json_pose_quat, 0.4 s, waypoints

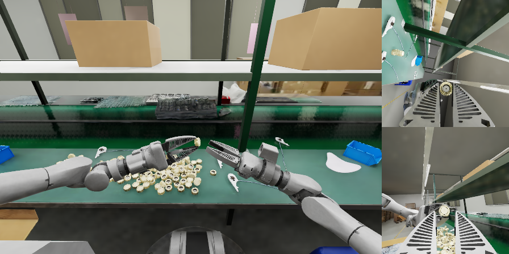R 230 -52 251, 33 90 29, 94 -32 -9, 43. L 245 15 258, 31 -93 18, 18 25 95, 29. Base. Camera -242 26 576, 89 0 -46, 0 -100 0
{"right": {"position": [0.230, -0.052, 0.251], "rotation": [0.489, -0.504, -0.319, -0.637], "gripper": 0.043}, "left": {"position": [0.245, 0.015, 0.258], "rotation": [0.769, 0.614, 0.178, 0.028], "gripper": 0.029}, "base": [0.000, 0.000, 0.000]}

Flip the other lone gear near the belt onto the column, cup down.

{"right": {"position": [0.236, -0.036, 0.256], "rotation": [0.488, -0.503, -0.317, -0.639], "gripper": 0.044}, "left": {"position": [0.246, 0.015, 0.259], "rotation": [0.769, 0.613, 0.178, 0.029], "gripper": 0.000}}
